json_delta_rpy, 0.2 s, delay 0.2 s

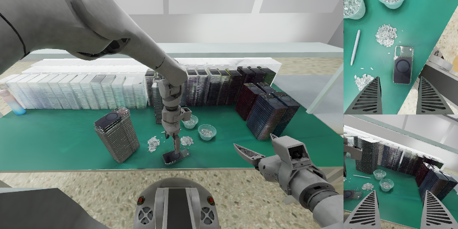R 107 -271 292, 92 -3 -40, 10 -95 30, 119. L 249 27 106, 0 0 -100, -88 -47 0, 100. Base. Camera -225 26 688, 78 0 -63, 0 -100 0

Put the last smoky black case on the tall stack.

{"left": {"position": {"x": -0.3, "y": -3.4, "z": -8.8}, "rotation": {"roll": 0.1, "pitch": -0.2, "yaw": -0.8}, "grip": 0.84}}
